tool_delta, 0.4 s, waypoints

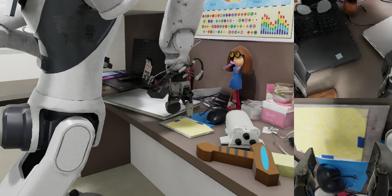R 117 294 846, 8 99 -13, -56 16 82, 79. L -185 198 1329, 92 31 24, 26 -2 -97, 109. Camera 337, 0 27 96, 100 0 0

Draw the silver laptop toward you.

R478512478479500499467 L489530500494477479436
